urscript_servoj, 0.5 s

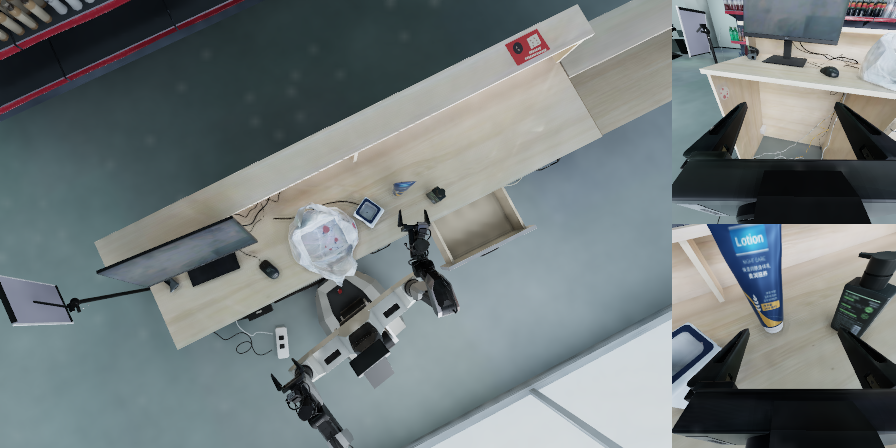R joints -20 87 -19 -54 -15 8, 311 -510 97, 79 -57 -21, -60 -79 -10, 105. L joints 0 0 -1 0 0 -2, 119 339 61, 100 0 6, -1 -100 6, 106. Camera 374 -134 1548, 7 -6 -100, -61 -79 0
servoj([-0.3562, 1.5192, -0.3314, -0.9505, -0.2675, 0.1338]) # right
rq_move(2) # right
servoj([0.0018, 0.0064, -0.0135, 0.0084, -0.0004, -0.0332]) # left
rq_move(0) # left

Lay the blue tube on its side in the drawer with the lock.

servoj([-0.2598, 1.6046, -0.4109, -0.9554, -0.3477, 0.0845]) # right
rq_move(0) # right
